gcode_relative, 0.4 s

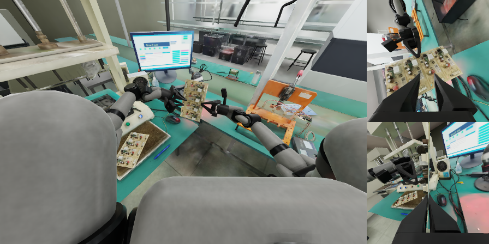R 581 -45 195, 38 92 2, 88 -35 -33, 2. L 575 63 217, 17 -84 -51, -11 50 -86, 31. Base. Camera 63 59 590, 70 1 -72, 1 -100 0

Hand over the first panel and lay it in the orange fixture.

T1 G91 G1 X1.4 Y-42.7 Z22.8 A-11.9 B-2.5 C-6.4 S0.0
T2 G91 G1 X-1.9 Y41.8 Z4.6 A-1.5 B3.1 C8.9 S36.2
